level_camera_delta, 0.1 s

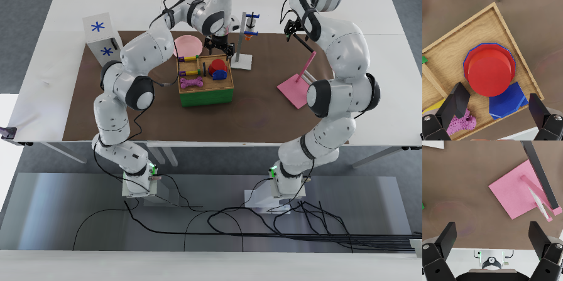R 425 865 854, 0 100 -9, 100 0 3, 88. L 49 932 809, 1 100 -3, 92 -2 -40, 88. Camera 1193, 1 93 36, 100 -1 0

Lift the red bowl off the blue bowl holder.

L498501503503499502500
